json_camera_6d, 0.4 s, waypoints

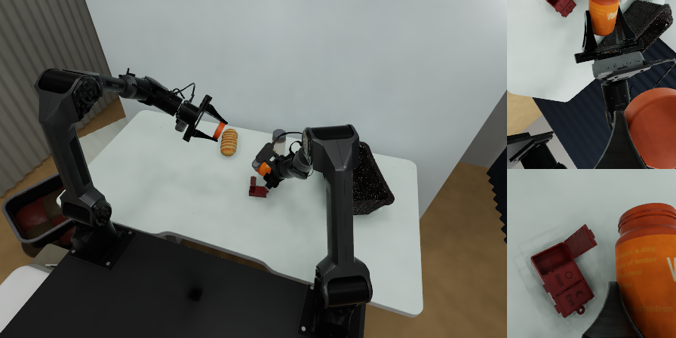R 67 14 1071, -25 13 96, 60 -75 26, 54. L -104 -114 914, 83 45 34, 47 -88 2, 52. Camera 846, 1 -70 -72
{"right": {"position": [0.067, 0.014, 1.071], "rotation": [-0.757, -0.644, -0.112, 0.604, -0.755, 0.257], "gripper": 0.054}, "left": {"position": [-0.104, -0.114, 0.914], "rotation": [-0.313, -0.144, 0.939, 0.470, -0.882, 0.021], "gripper": 0.052}}

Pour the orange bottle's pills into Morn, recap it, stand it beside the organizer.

{"right": {"position": [0.048, 0.019, 1.042], "rotation": [-0.486, -0.873, -0.041, 0.826, -0.474, 0.304], "gripper": 0.014}, "left": {"position": [-0.104, -0.114, 0.914], "rotation": [-0.313, -0.144, 0.939, 0.470, -0.882, 0.022], "gripper": 0.043}}
